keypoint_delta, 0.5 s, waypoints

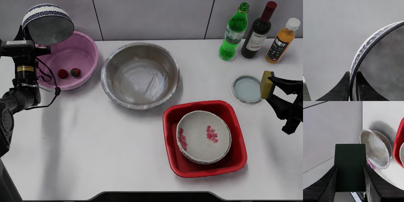R 262 536 301, -49 42 77, -9 85 -52, 34. L -403 628 566, -17 -16 97, 96 22 20, 8. Camera 846, -2 89 45, 100 2 0

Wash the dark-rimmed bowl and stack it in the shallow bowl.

R496498506493533478499475514 L504494498493494499507498501
